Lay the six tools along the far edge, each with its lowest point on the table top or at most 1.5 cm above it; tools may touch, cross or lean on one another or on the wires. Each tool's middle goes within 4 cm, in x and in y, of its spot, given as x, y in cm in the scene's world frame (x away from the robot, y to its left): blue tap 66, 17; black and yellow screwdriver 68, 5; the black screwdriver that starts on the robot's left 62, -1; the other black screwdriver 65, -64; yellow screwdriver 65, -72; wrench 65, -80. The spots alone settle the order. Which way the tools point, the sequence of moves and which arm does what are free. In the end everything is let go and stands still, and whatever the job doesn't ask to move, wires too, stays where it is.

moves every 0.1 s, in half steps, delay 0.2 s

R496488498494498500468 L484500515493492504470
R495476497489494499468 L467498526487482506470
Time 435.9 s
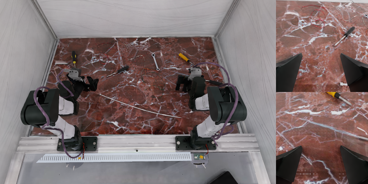C562 R574724387498540592600504501089 L433710387532516593594484471089

R488440505487480498477 L442488552477472513478
R482402522492464497500 L422468575476464518500
R490400565489440496500 L402474595467458524500
R500428591482422495500 L388498597457452524500
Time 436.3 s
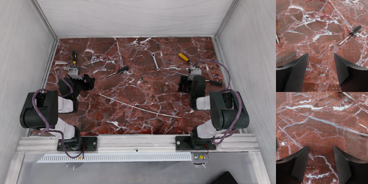C562 R573719387492544589600504507058 L429709392523525594597484481059

R514470616472412493500 L379518599450450523500
R514500621471406494500 L376530599448450520500
R514510618476410494500 L382530599454452514500
R518508617485416495500 L388520602461454510500
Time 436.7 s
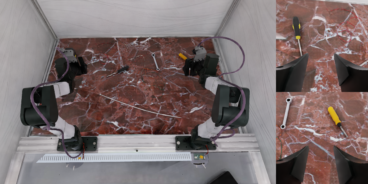C562 R579708412463552577591503542058 L412707413496544590599493507059

R514512603493432495500 L409518594474464507500
R507520593499448496500 L425518585483472505500
R492522558503466497500 L451514557494482502500
R485516540507480499500 L466506543503490503500
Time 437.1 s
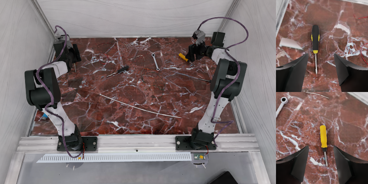C562 R583711432446556563576500565058 L401709428482553583598499522059

R483502517507486502500 L479492527507494502500
R485484513508490503500 L483478523510496502500
R490490506503494503500 L489484518507500502500
R490502498498498504500 L494494508504504502500
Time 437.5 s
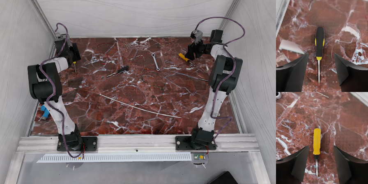C562 R584716435444557560573500568058 L399714430480557580597500525059

R492502499 L494494508
R492502499 L492494509
R492502499 L492494509
R492502499 L492494509
R492502499 L492494509
R492502499 L492494509
R492502499 L492492509
R492502499 L494494508
R493502498 L498492507
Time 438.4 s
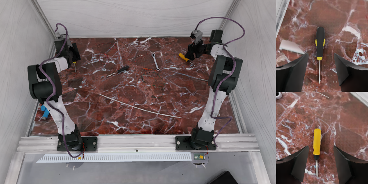C562 R584716435444557560573501569058 L398714430480556580597500524059

R493500498 L501492507
R494496500 L501494507
R494496500 L500494506
R494496500 L500494506
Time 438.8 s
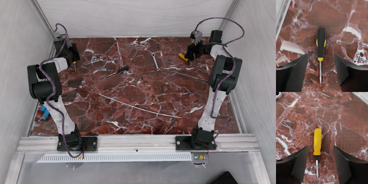C562 R583717435443557559573501569058 L398714430480556580597500524059

R494496500 L500494506
R497496500 L500494506
R497496500 L500494506
R497496500 L500494506
L500494506
L500494506
L500494506
L500494506
L501494504
L500494503
L500494503
R500484506506504498500 L499498508504500502500
R501470510513506497500 L498502515506502500500
R495492507513508497500 L496522520506502500500
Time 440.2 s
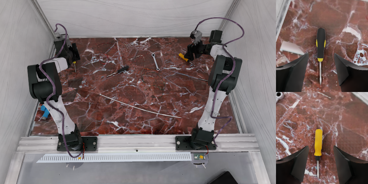C562 R582716435442556559572502569058 L398714431480555581597500524059

R493512501510510496500 L494538524
R493528501504508496500 L490536528506502500500
R497534505503506495500 L489524533507502502500
R503520513505506493500 L491502532510502502500
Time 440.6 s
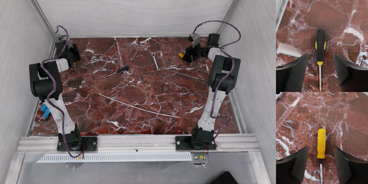C562 R579723433441556559573505568058 L397721432481556581597500523059

R508524506502506493500 L492484531510500502500
R511526501498506494500 L494474524510500502500
R511524498498506494500 L497476518507500502500
R513518499498506494500 L498494504503500500500
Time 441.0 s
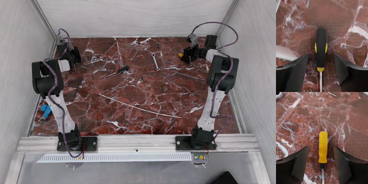C562 R578723434442555560573503568058 L396724435481555582597500522059

R511516501498506494500 L502512490497500500500
R511516501498504494500 L502512490
R513516499498504494500 L502512490
R511514501499504493500 L502512490
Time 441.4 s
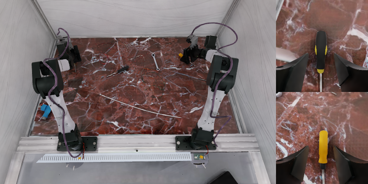C562 R578724434442555560573503568058 L396723435481554582597500522059

R511510501499504493500 L502512490
R511510501499504493500 L502512490
R511510501499504493500 L502512490
R511510501499504493500 L502512490
R511508501499504493500 L502512490
R511510501499504493500 L501510492
R511508501500504494500 L500506494
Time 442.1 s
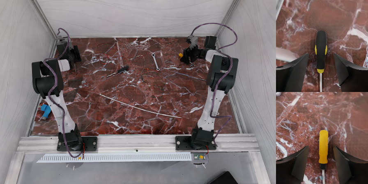C562 R578725434442555560573503568058 L396724435481554582597500522059

R508508501499504496500
R508508501
R508508501
R508508501
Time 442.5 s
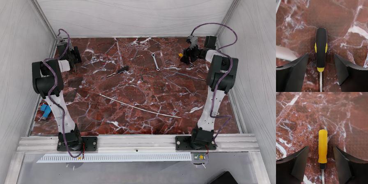C562 R579725434443556560574503568058 L397725434481555581597500522059

R508506501
R507506499
R504506499
R504506499
R504504499
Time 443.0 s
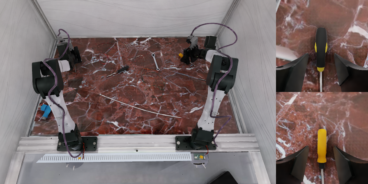C562 R579725434444556560574502567058 L397725434481555581597500522059

R503504497
R503504497
R503504497
R503504497
R503504497
R503504500
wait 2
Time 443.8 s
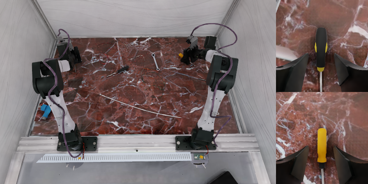C562 R579726434444557560575503567058 L397725434481555581597500522059

hold
R501498501501500499460 L500498500500500500460
R501498501501500499460 L500500500500500500460
R501498501501500499460 L500498500500500500460
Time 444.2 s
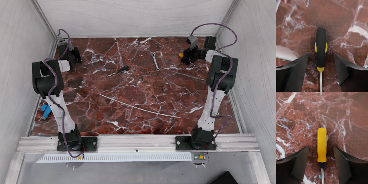C562 R579726434444557560575502567047 L397725434481555581597500522048

R500498500501500499480 L500498500500500500475
R500498500500500500481 L500498500500500500475
R500500500500500500481 L501498501500500500475
R501464501 L501468501
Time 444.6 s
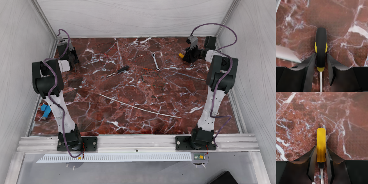C562 R580726434445557561575502566020 L396725434481555581597500522025

R503430503500502500490 L501438501
R518396511500516500490 L514410506496504498490
R533364522499528499490 L526380514493508498490
R564354563504556499490 L542374556496518498490
R589352600509578498490 L557382591499526499490
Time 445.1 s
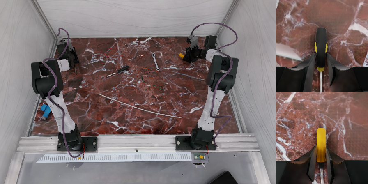C562 R581724434447560560577506563020 L397723433482560578597501522025

R607376627514596498490 L574412629503532500490
R618410636514606498490 L592466646501538499490
R607480627511596501490 L590538632496534498490
R595538613508586503490 L580576611493530498490
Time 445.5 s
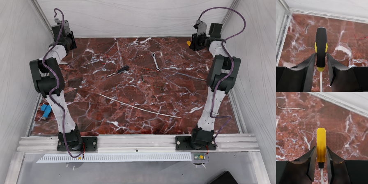C562 R596705453480556580597499525020 L403703456491552585599501510025

R558568580505556503490 L555572580499520499490
R533562559510534502490 L536546564508512501490
R516540534510516499490 L526534533508508501490
R509520522511508498490 L524526518507506499490
